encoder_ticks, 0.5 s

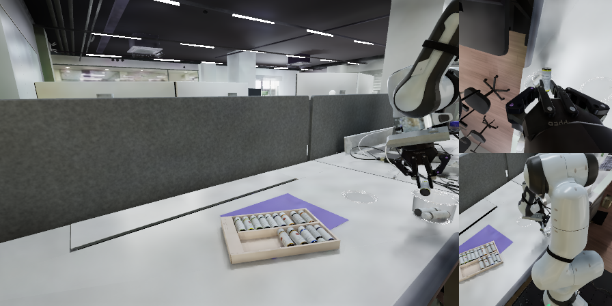R joints -39 21 -2 -133 -26 144 62, 340 -345 122, -25 -13 -96, 94 19 -27, 23. Camera 146 504 383, 80 -55 -23, -57 -82 -3
1604,2288,2023,530,1749,3688,2748,23

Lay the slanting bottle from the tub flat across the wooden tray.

1674,2248,2133,441,1776,3744,2724,0
